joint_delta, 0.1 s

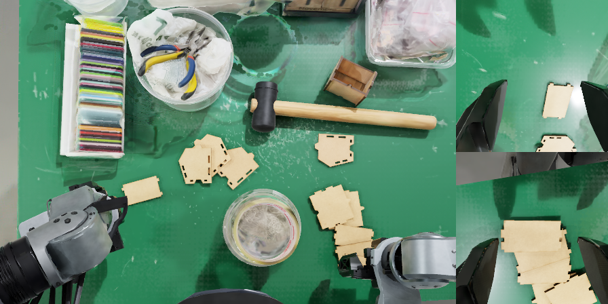R joints -79 -116 72 -38 -2 -56 61, 106 -185 34, -15 13 -98, 13 99 12, 64. L joints -157 78 -126 -38 95 -77 31, 185 186 54, 3 9 -100, 94 33 6, 62. Camera 162 12 742, 16 0 -99, -2 -100 0

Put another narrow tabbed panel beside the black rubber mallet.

R513535488469568580612501 L500500500500500500500502
